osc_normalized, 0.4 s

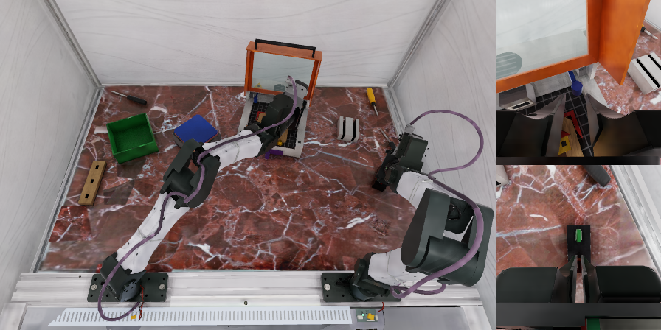R 319 -435 52, 60 -32 -73, -46 -89 2, 6. L 541 -167 99, 82 -51 -24, -53 -85 -1, 27. Camera -120 2 857, 51 -1 -86, 0 -100 1

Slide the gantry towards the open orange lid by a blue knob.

[0.002, -0.001, 0.000, -0.002, -0.005, 0.000, 1.00, -0.036, 0.049, 0.017, 0.006, 0.009, -0.001, 0.38]
